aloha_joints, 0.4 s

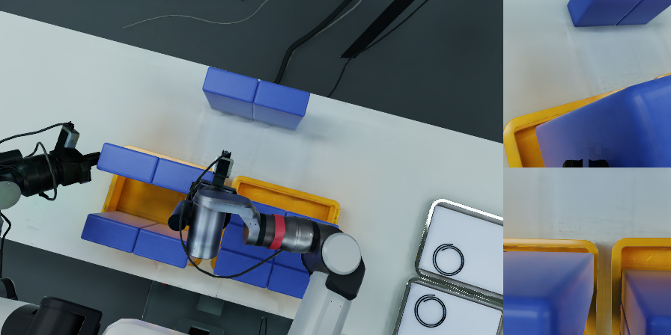R joints -93 -33 58 -111 -62 98 5, 334 29 283, 25 9 -96, 0 -100 -9, 0. L joints 2 57 31 -110 96 69 103, 339 350 268, 48 -54 -69, -32 -84 43, 0. Camera 338 -70 1269, 8 3 -100, 26 -97 -1
[0.034, 0.993, 0.543, -1.926, 1.679, 1.207, 1.798, 0.00, -1.626, -0.572, 1.020, -1.935, -1.084, 1.718, 0.079, 0.00]

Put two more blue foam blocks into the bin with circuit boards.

[0.249, 0.879, 0.716, -2.028, 1.776, 1.285, 1.915, 0.00, -1.695, -0.498, 1.115, -2.108, -1.110, 1.738, 0.354, 0.00]
